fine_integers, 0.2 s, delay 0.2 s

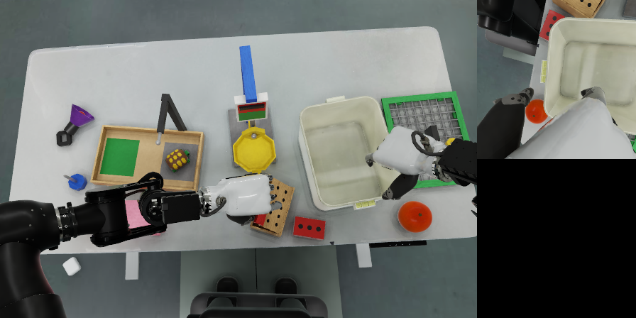R 341 -262 132, -18 9 -98, 95 28 -15, 60, tips 42 84 228, 50 164 224, 11 109 168, -6 123 161, -22 138 155. L 300 -22 36, 0 -40 -92, 48 -80 35, 46, tips -42 89 230, -51 154 229, -16 105 170, 1 120 164, 17 134 159. Camera 160 -10 869, 29 5 -96, 1 -100 -5
34123,-26216,13184,-17702,-23458,595,6029,4163,8433,22822,5000,16369,22375,1081,10921,16788,-578,12343,16109,-2240,13769,15535,30003,-2154,3611,26521,6795,-1422,4628,-4219,8881,23036,-5109,15410,22930,-1568,10519,16994,84,12018,16431,1748,13416,15860

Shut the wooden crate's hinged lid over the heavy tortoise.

34110,-26222,13187,-17709,-23454,596,5998,4113,8347,22828,4994,16363,22377,1080,10921,16788,-578,12343,16109,-2238,13768,15530,30612,-1,1538,25479,6704,-2318,4473,-4222,8869,23038,-5112,15413,22929,-1572,10519,16985,84,12018,16431,1748,13416,15860
